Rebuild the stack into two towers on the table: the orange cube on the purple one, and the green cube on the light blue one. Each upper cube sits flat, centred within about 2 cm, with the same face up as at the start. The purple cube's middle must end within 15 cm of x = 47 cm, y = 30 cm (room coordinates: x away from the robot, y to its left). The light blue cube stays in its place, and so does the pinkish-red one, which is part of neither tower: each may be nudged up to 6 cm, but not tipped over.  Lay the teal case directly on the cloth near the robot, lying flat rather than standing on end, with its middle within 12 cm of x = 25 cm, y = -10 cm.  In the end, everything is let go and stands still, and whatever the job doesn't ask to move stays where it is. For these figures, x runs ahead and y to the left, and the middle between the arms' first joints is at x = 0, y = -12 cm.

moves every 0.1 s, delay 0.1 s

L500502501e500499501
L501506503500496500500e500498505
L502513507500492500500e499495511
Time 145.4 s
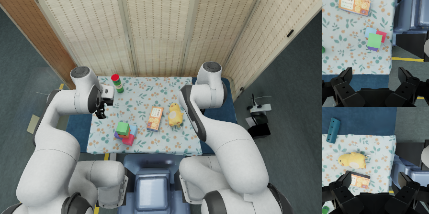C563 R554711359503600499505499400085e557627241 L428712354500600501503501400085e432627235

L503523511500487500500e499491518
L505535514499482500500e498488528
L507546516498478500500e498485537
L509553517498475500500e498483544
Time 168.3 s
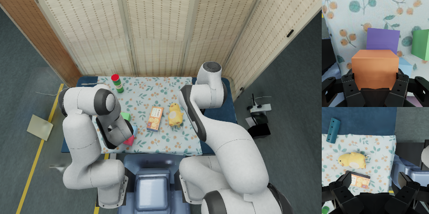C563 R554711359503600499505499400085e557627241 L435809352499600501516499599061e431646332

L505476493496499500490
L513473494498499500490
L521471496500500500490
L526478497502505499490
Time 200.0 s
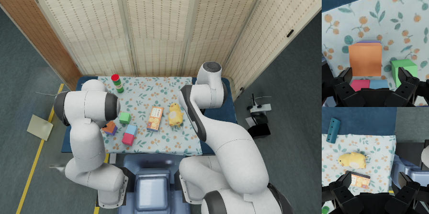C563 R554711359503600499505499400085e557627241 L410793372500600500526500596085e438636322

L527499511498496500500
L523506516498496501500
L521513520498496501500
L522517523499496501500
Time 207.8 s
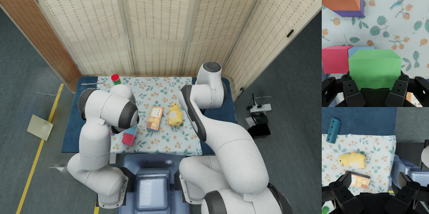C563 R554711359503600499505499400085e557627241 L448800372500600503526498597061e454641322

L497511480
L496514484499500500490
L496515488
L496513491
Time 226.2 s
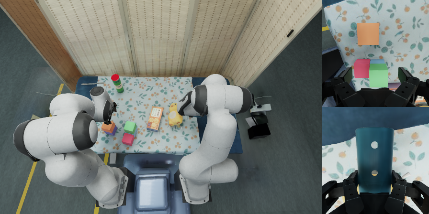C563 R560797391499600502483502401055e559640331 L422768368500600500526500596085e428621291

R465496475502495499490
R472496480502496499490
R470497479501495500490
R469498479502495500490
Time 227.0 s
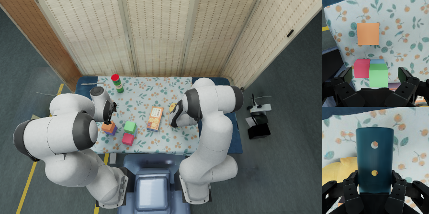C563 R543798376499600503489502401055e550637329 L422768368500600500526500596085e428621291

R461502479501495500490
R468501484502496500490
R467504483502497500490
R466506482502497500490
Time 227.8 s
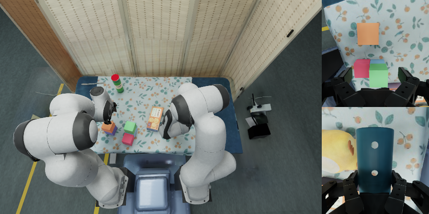C563 R524800362499600503494503400055e538638326 L422768368500600500526500596085e428621291

R462520482
R467519485
R464522483
R462523482
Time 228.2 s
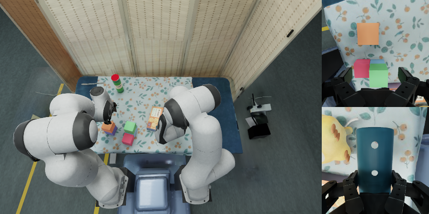C563 R516803356499600502495502400055e531640325 L422768368500600500526500596085e428621291

R458525481
R464522487500500501490
R462525487
R460528487
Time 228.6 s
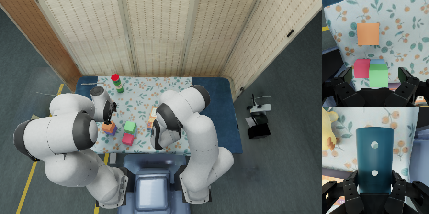C563 R508807349499600502495502400055e523643325 L422768368500600500526500596085e428621291

R463528489500500501490
R461531487
R461533486
R463534488500500501490
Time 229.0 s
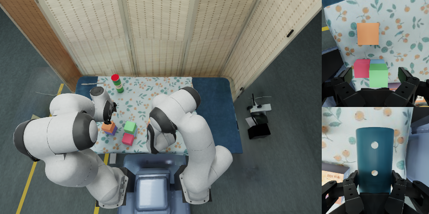C563 R500812345500600501495501400055e516648325 L422768368500600500526500596085e428621291

R465535489
R470534492
R474532495
R479530497
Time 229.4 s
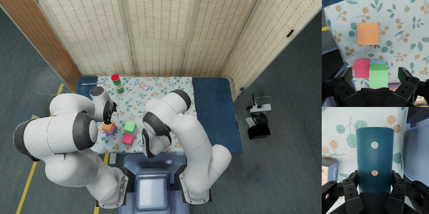C563 R494818341500600501495501400055e509654325 L422768368500600500526500596085e428621291

R481529498
R484528499
R485527499
R486524500
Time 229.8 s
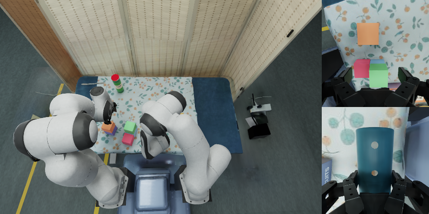C563 R492824340500600501495501400055e506659326 L422768368500600500526500596085e428621291

R487522500500500501490
R487521499
R487520500
R487519499
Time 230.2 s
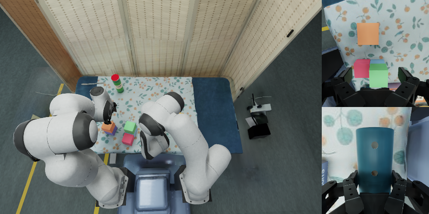C563 R491827340500600500495500400055e504663328 L422768368500600500526500596085e428621291

R488517499
R488514499
R489513499
R489511498500500501490
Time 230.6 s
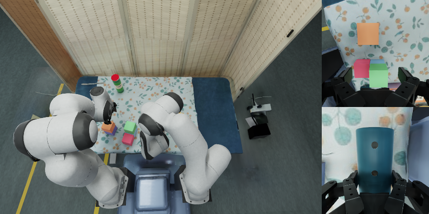C563 R492829340501600500495500400055e504665328 L422768368500600500526500596085e428621291

R489511499
R488510499
R488510499
R488510499
R489510499
R490510498
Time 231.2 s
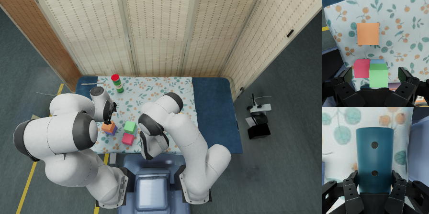C563 R491830340500600500495500400055e503665328 L422768368500600500526500596085e428621291

R493508499
R496505499
hold
hold
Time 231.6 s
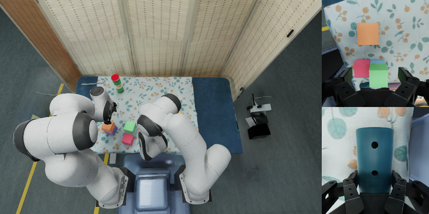C563 R489832339500600500495500400055e502668329 L422768368500600500526500596085e428621291

R501498501
R501498501
R501498501
R501498501
R502498500
R502498500
R502498500
R502498500
R502498500
R502498500
R502498500
R501498500
R501498499
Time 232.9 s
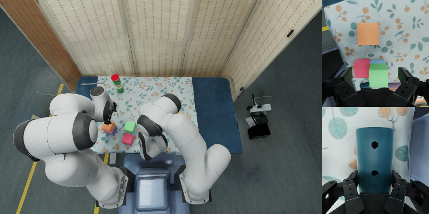C563 R489832339500600500495500400055e502668329 L422768368500600500526500596085e428621291

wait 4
R499498500
R499498500500499500530
R499498500500499500530
R499498500500499500530
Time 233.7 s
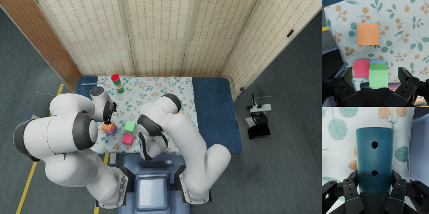C563 R489832339500600500494500400058e502668329 L422768368500600500526500596085e428621291

R500499500500499500523
R500499499500499500512
hold
R501488498499499499500
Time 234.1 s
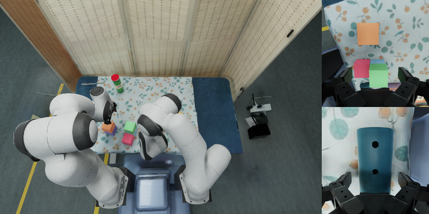C563 R489832339500600500494500400085e502667328 L422768368500600500526500596085e428621291

R502477497
R505457494497499497500
R508442491496499496500
R503433497498499498500
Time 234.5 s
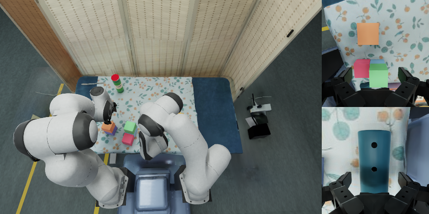C563 R489826338500600499495499400085e504662326 L422768368500600500526500596085e428621291

R498429504502500501500
R498448505
R501470502
R504489500
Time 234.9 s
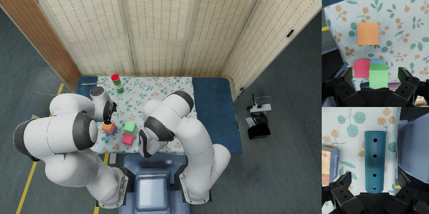C563 R487808339498600500496500400085e511645317 L422768368500600500526500596085e428621291

R505501500
R504505501
R503505502
R501504502
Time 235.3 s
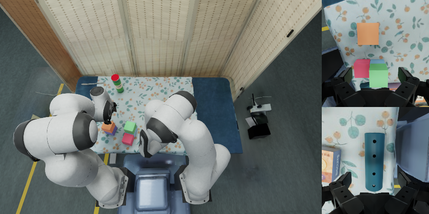C563 R489806339499600500496500400085e513642315 L422768368500600500526500596085e428621291

R500504502
R498504502
R498504502
R498503502
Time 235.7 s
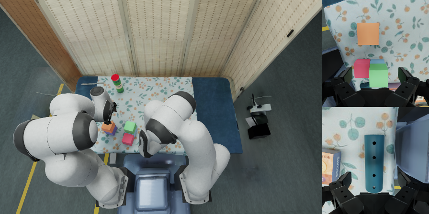C563 R489806339500600500495500400085e513642315 L422768368500600500526500596085e428621291

R498503502
R499503501
R500502501
hold
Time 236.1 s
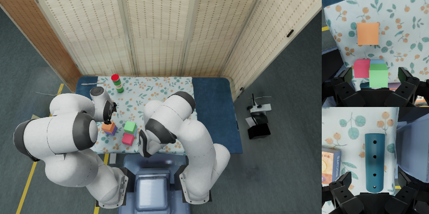C563 R489807339500600500495500400085e512643315 L422768368500600500526500596085e428621291

hold
hold
hold
hold
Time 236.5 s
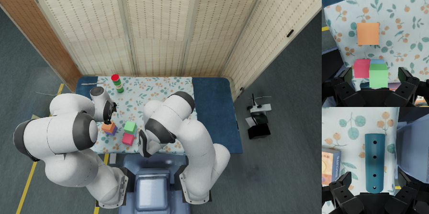C563 R489807339500600500495500400085e512643315 L422768368500600500526500596085e428621291

hold
hold
hold
hold
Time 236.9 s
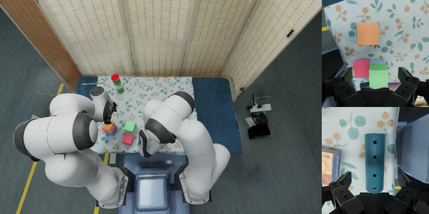C563 R489807339500600500495500400085e512643315 L422768368500600500526500596085e428621291

hold
hold
hold
hold
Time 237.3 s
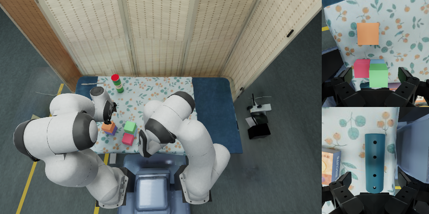C563 R489807339500600500495500400085e512643315 L422768368500600500526500596085e428621291

hold
hold
hold
hold
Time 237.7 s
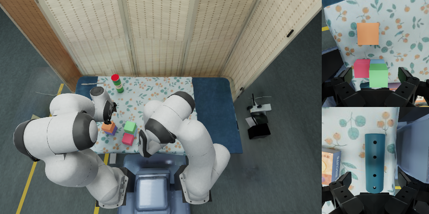C563 R489807339500600500495500400085e512643315 L422768368500600500526500596085e428621291

done
